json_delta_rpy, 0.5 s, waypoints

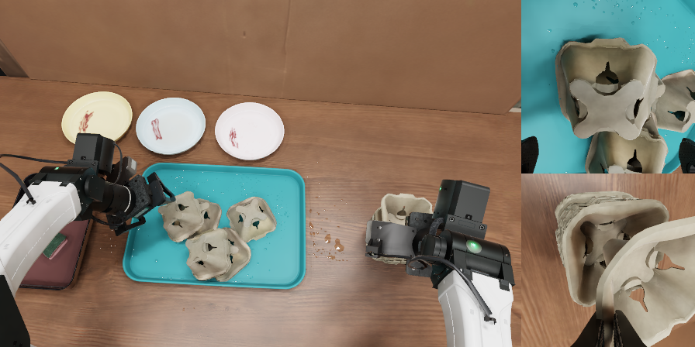R 291 -324 184, 40 -15 -90, 91 -3 41, 8. L 344 186 112, 24 -44 -87, 42 -76 50, 86. Camera 51 -42 847, 47 2 -88, 7 -100 2

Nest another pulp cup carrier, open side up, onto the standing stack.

{"right": {"position": {"x": -3.0, "y": -4.7, "z": -36.0}, "rotation": {"roll": -0.3, "pitch": -2.5, "yaw": -0.2}, "grip": 0.00}, "left": {"position": {"x": 9.6, "y": -17.8, "z": -39.2}, "rotation": {"roll": 0.0, "pitch": -0.1, "yaw": -0.5}}}
